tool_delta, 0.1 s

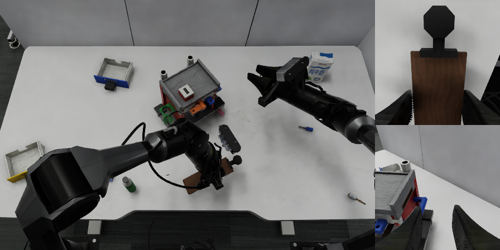R 176 625 443, -69 26 68, 71 3 71, 28. L 69 759 224, 30 95 -5, 38 -17 -91, 45. Camera 840, 0 90 43, 100 0 0

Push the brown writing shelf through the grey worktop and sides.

R495487490499497475501 L534489476494518479455
